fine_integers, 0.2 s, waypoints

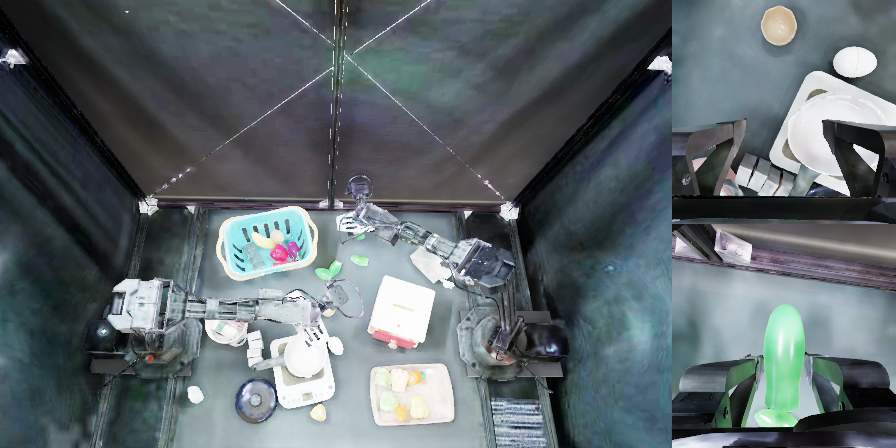R 336 -84 69, 28 3 -96, 14 -99 1, 31. L 28 70 134, 11 -1 -99, -81 -59 -8, 61. Camera -187 28 1252, 41 -3 -91, 0 -100 4
33597,-8374,6894,-30876,-2202,-4492,3086,2789,6962,13426,-27602,14078,-1540,6137

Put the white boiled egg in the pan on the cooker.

33588,-8388,6873,-30881,-2200,-4487,1691,461,5347,12938,-27050,15777,-1466,6200
